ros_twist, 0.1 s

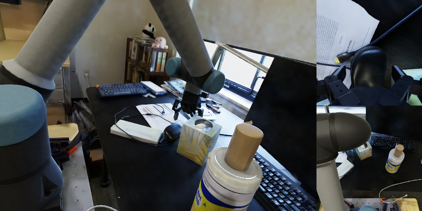R 577 180 54, -9 -3 -100, 37 -93 0, 85. Camera 85 -367 448, 48 77 -41, 87 -46 14

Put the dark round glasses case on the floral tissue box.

twist: {linear: {x: 0.001, y: 0.004, z: -0.007}, angular: {x: 0.00, y: 0.00, z: 0.00}}
gripper: {position: 0.085}
